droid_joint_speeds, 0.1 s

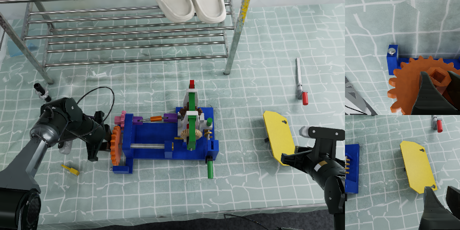R joints -8 43 -42 1 55 0, 203 -333 208, 60 -12 -79, -17 -98 2, 22. L joints -6 94 -63 -24 62 -86, 289 176 86, -5 -34 -94, 100 -8 -3, 26. Camera -8 -1 899, 43 -1 -90, -5 -100 -1

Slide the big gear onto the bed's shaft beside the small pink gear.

[0.00, 0.00, 0.00, 0.00, 0.00, 0.00, 0.76, -0.08, 0.01, -0.01, 0.00, -0.07, -0.08, 1.00]
